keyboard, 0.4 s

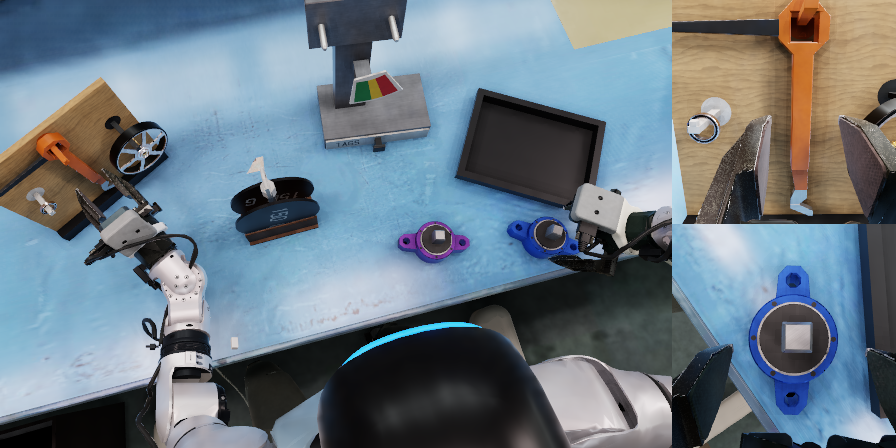R 338 669 180, -47 86 20, 37 -1 93, 80. L -325 594 226, -67 -26 70, 72 -2 69, 38. Camera 720, 0 96 28, 100 0 0

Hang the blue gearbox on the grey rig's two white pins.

R> a9 f21 w2
